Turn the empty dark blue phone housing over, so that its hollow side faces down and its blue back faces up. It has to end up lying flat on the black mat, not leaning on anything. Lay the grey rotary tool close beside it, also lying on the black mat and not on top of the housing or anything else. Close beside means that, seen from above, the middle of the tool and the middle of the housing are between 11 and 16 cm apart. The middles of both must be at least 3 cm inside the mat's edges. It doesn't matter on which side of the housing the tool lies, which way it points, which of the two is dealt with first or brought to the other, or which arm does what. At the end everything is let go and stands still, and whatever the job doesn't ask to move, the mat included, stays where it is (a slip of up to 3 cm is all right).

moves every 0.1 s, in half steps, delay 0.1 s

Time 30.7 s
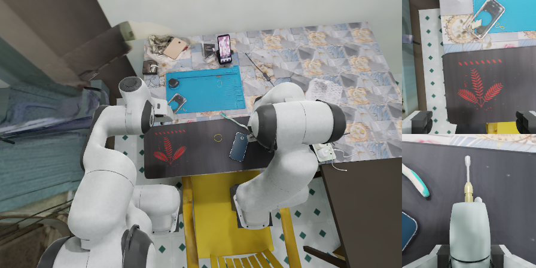C571 R577768340497598519598499521032e555621301 L440707336499600496600501503078e444617224

R500518494
R498518498
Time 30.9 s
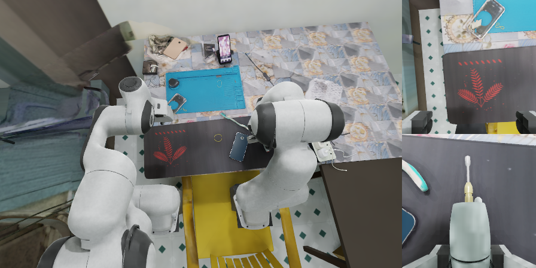C571 R578769339497598519598499520032e555621302 L440707336499600496600501503078e444617224

R496516500
R494518500
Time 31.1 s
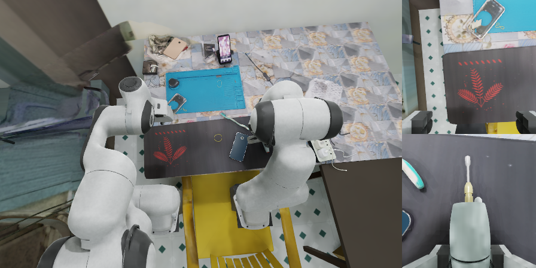C571 R578770339497598519598499520032e555622304 L440707336499600496600501503078e444617224

R494518500
R494512500
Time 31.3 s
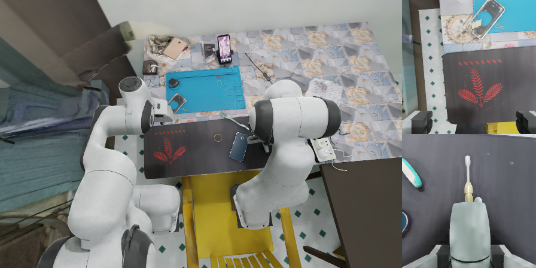C571 R578772339497598519598499520032e554624306 L440707336499600496600501503078e444617224

R496508502
R496502502
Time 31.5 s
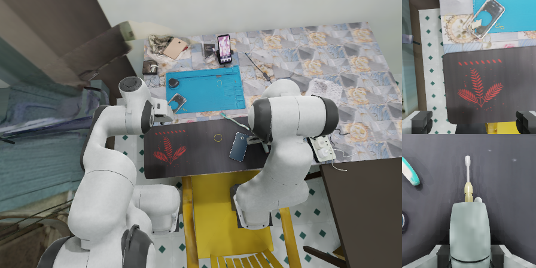C571 R578773339497598519598499520032e554624307 L440707336499600496600501503078e444617224

R494498502
R494496500
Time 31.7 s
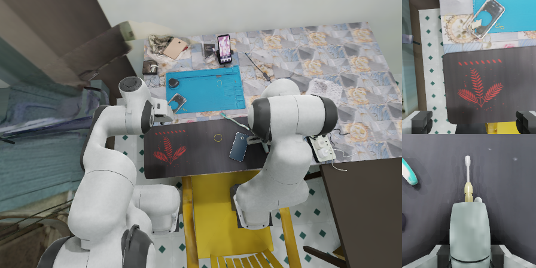C571 R578773339497598519598499520032e554625307 L440707336499600496600501503078e444617224

R494496500
R494496498
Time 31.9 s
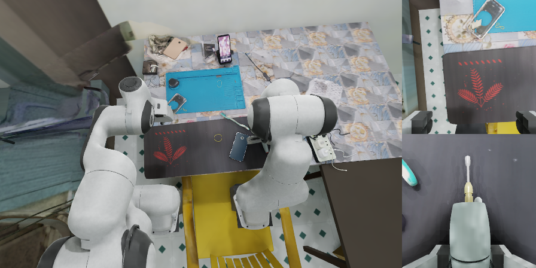C571 R578773340497598519598499520032e554625307 L440707336499600496600501503078e444617224

R494496496
R496496494
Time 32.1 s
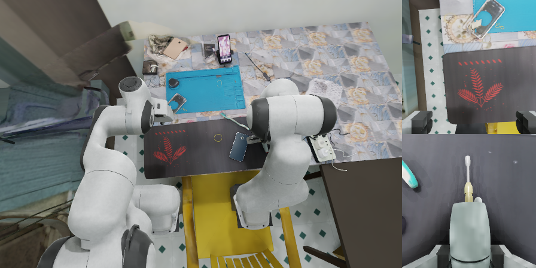C571 R578773340497598520598499520032e553625307 L440707336499600496600501503078e444617224

R496496492
R498496494
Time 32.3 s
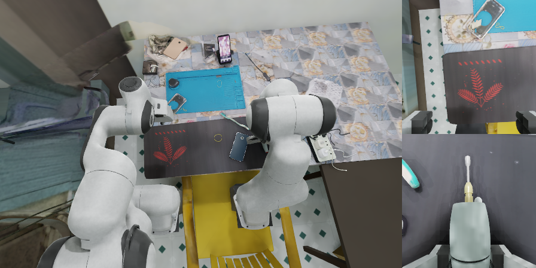C571 R578773340496598520598499520032e553625307 L440707336499600496600501503078e444617224

R498496496
R498496498
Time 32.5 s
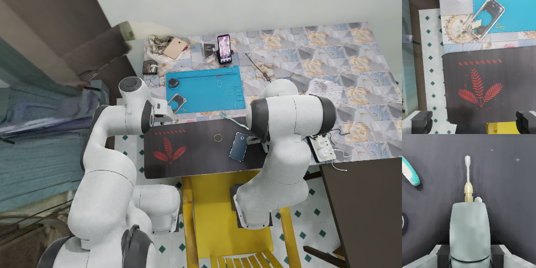C571 R578774339496598520598500520032e553625307 L440707336499600496600501503078e444617224

R498496500
R500496500
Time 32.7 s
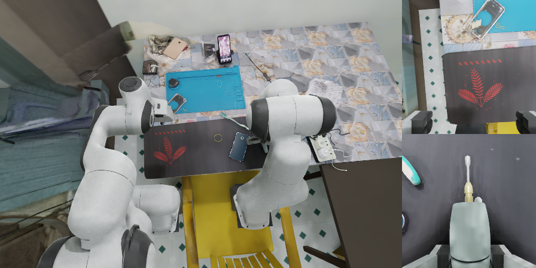C571 R577773339496598520598500520032e553624307 L440707336499600496600501503078e444617224

R500496502
hold
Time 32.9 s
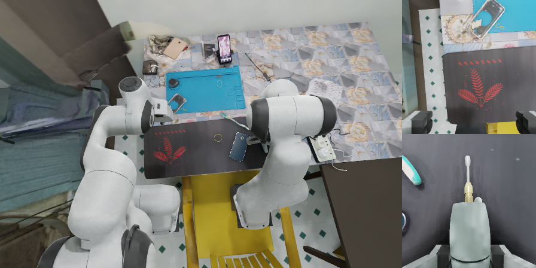C571 R577773339496598520598500520032e553624307 L440707336499600496600501503078e444617224

hold
hold
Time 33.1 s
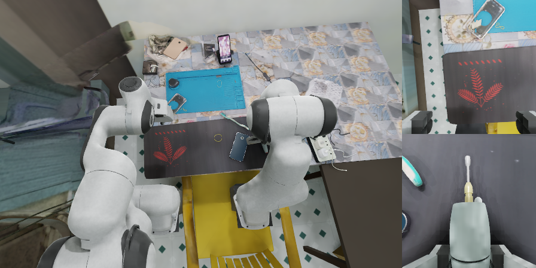C571 R577773339496598520598500520032e553624306 L440707336499600496600501503078e444617224

hold
hold
R500500500500500500526
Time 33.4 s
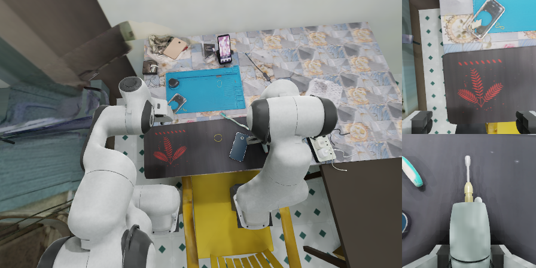C571 R577773339496598520598500520032e553624306 L440707336499600496600501503078e444617224

R500500500500500500526
R500500500500500500517
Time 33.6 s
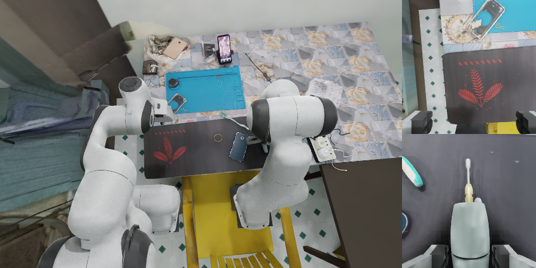C571 R577773339496598521598500520059e553624306 L440707336499600496600501503078e444617224

R502502498
hold
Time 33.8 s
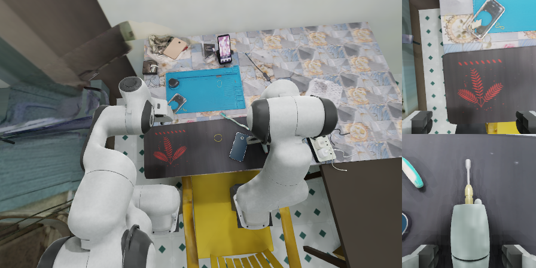C571 R577773339496598521598500520059e553624306 L440707336499600496600501503078e444617224

hold
hold
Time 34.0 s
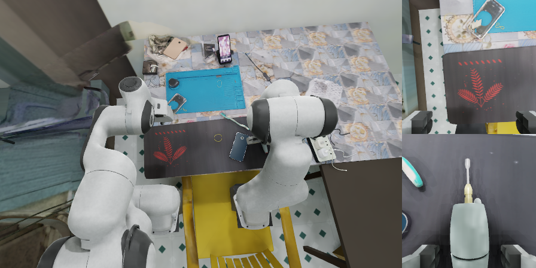C571 R577773339496598521598500520058e553623306 L440707336499600496600501503078e444617224

hold
R500478500
R500454500
R500408500
R498368500
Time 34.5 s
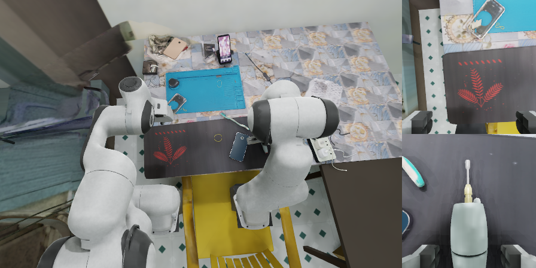C571 R578771339496598520598500521058e554622304 L440707336499600496600501503078e444617224

R498384500e532430323
R496406498504506498500e525446353
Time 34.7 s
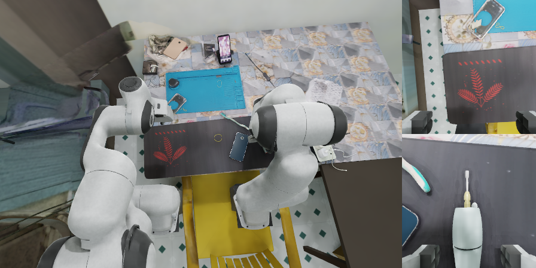C571 R578764340495598518598501522058e556618295 L440707336499600496600501503078e444617224

R494434492506506498500e517464389
R494458490506506498500
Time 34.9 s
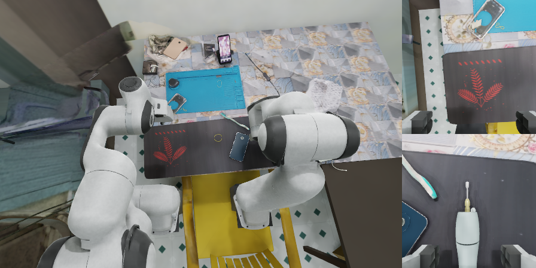C571 R578759340495598518598501522058e557615288 L440707336499600496600501503078e444617224

R500478494
R504490498
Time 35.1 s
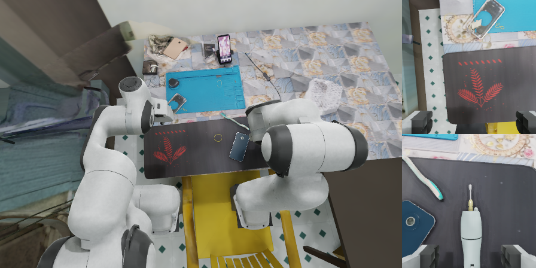C571 R577756339494598521598502521058e558613282 L440707336499600496600501503078e444617224

R506494504
R506496504
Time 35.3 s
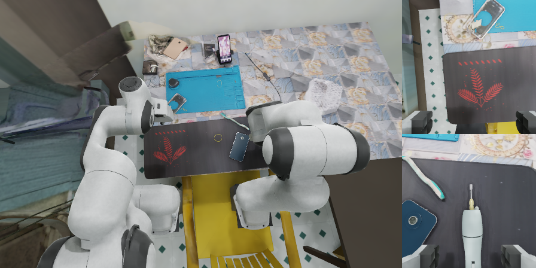C571 R577756339494598521598502520058e558613281 L440707336499600496600501503078e444617224

R506496504
R504498502
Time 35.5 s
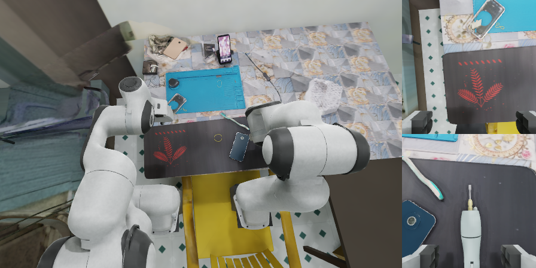C571 R577756339495598521598501520058e558613281 L440707336499600496600501503078e444617224

hold
hold
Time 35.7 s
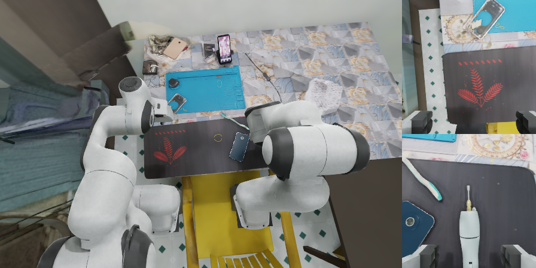C571 R577755339496598521598500519058e558613281 L440707336499600496600501503078e444617224

hold
hold
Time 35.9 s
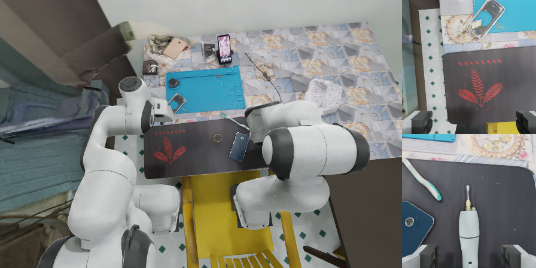C571 R577755339496598521598500519058e558613281 L440707336499600496600501503078e444617224

hold
hold
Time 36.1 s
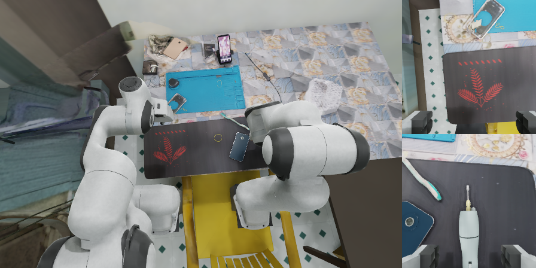C571 R577755339496598521598500519058e558613281 L440707336499600496600501503078e444617224

hold
hold
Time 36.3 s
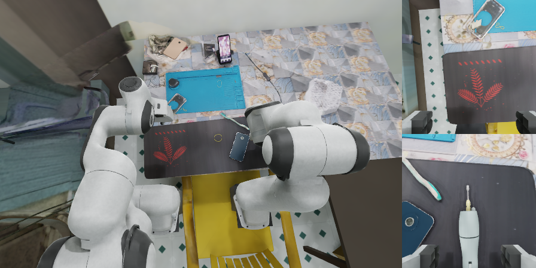C571 R577755339496598521598500519058e558613281 L440707336499600496600501503078e444617224

hold
hold
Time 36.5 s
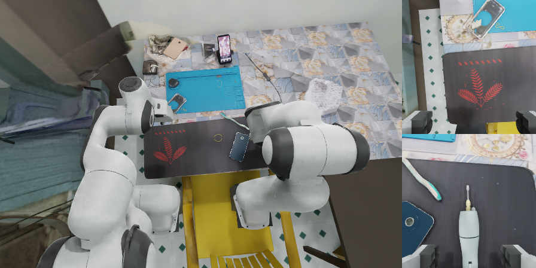C571 R577755339496598521598500519058e558613281 L440707336499600496600501503078e444617224

hold
hold
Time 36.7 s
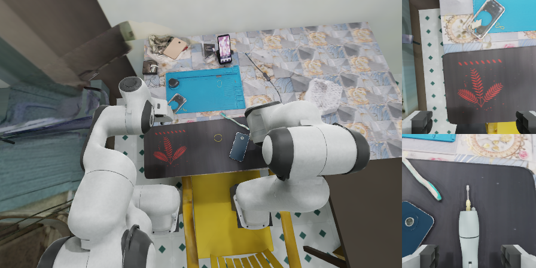C571 R577755339496598521598500519058e558613281 L440707336499600496600501503078e444617224

hold
hold
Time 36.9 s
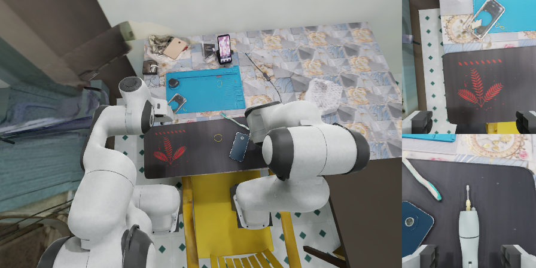C571 R577755339496598521598500519058e558613281 L440707336499600496600501503078e444617224

done
